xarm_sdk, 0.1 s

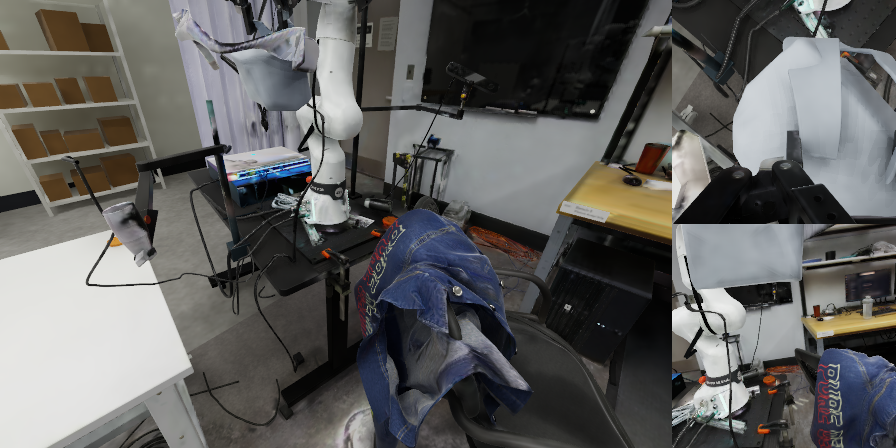R 282 245 579, -26 -35 -90, -65 75 -11, 52. Camera 512 746 529, -51 -70 -49, -81 59 0
arm.set_servo_cartesian([281.8, 245.0, 579.5, -173.1, -24.9, -142.0])
arm.set_gripper_position(504)

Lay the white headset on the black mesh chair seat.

arm.set_servo_cartesian([288.3, 271.0, 581.3, -177.0, -25.4, -135.7])
arm.set_gripper_position(116)
